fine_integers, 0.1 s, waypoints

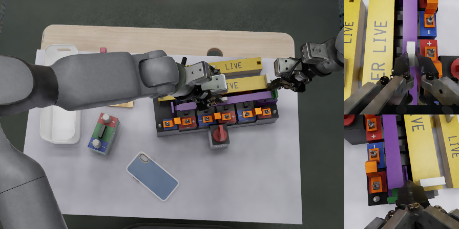R 494 -206 114, -7 47 -88, 99 15 0, 0. L 456 -75 117, 9 -57 -82, -99 -16 1, 9. Camera 108 43 1230, 26 1 -97, 4 -100 0
49411,-20605,11400,-17767,-20755,-4467,0,45621,-7544,11656,20384,-17284,6351,888

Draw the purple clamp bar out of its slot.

49403,-20527,11366,-17721,-20756,-4441,0,45726,-7824,14003,20333,-17269,6426,0
